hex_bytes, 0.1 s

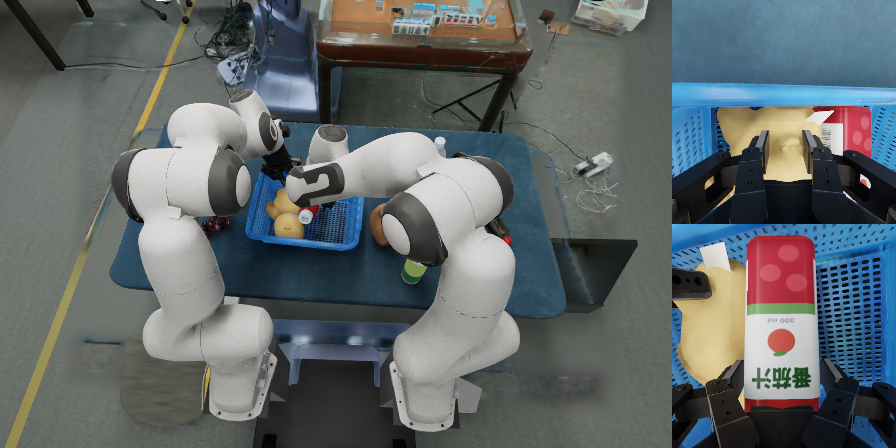R -79 1022 626, -21 98 -1, 94 20 -28, 66. L -147 1024 717, 30 94 -16, 95 -30 0, 29. Camera 1136, 0 88 48, 100 0 0

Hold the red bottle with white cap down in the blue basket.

7FB8077FF7F07FE7FBB5C800800800800800800FF1
